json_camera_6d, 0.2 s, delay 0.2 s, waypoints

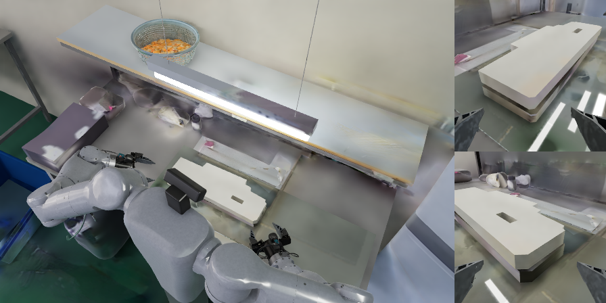R 131 281 1367, -26 -53 80, 96 -21 17, 82. L -309 85 1530, 90 18 39, 11 78 -61, 82. Camera 1325, 0 -62 -78
{"right": {"position": [0.131, 0.281, 1.367], "rotation": [-0.078, -0.819, -0.569, 0.963, -0.210, 0.169], "gripper": 0.082}, "left": {"position": [-0.309, 0.085, 1.530], "rotation": [0.415, -0.595, -0.688, 0.107, 0.783, -0.613], "gripper": 0.082}}

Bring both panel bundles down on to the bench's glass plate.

{"right": {"position": [0.135, 0.280, 1.363], "rotation": [-0.077, -0.819, -0.568, 0.965, -0.204, 0.164], "gripper": 0.082}, "left": {"position": [-0.311, 0.085, 1.528], "rotation": [0.424, -0.598, -0.680, 0.113, 0.780, -0.615], "gripper": 0.083}}
